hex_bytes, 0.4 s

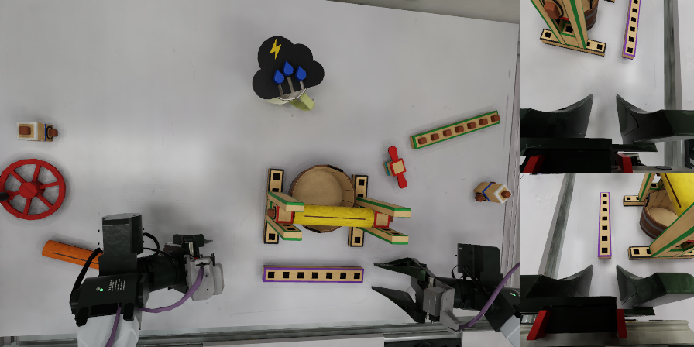R 374 660 -269, -94 34 6, 6 1 100, 48. L 8 647 -194, 86 50 1, 8 -11 -99, 45. Camera 702, 16 98 -6, 99 -16 0

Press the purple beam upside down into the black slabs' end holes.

80080080080080080071884B9B797A7508F38F8768
